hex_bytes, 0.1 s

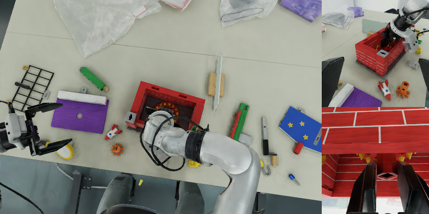R 16 777 179, 15 86 48, -95 0 30, 20. L -229 646 123, 94 14 32, 33 -1 -94, 82. Camera 837, 0 97 24, 100 0 0

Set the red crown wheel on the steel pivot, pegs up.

81080081B800800800FFF800800800800800800000
